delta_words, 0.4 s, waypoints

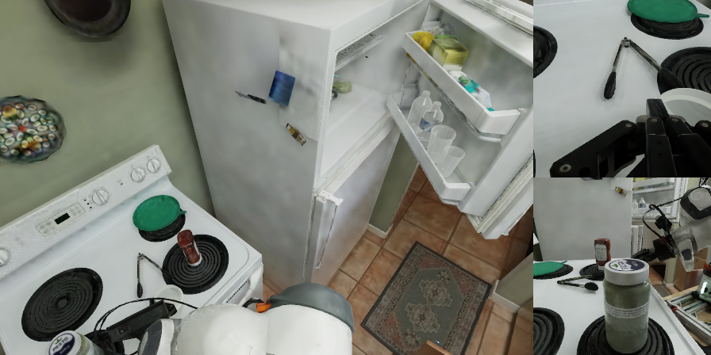R -368 881 367, -41 44 80, 88 -4 47, 2. Camera 965, -2 70 72, 100 2 0

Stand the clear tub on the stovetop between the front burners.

R left 11 down 18 away 1 tipaway 1 close 2
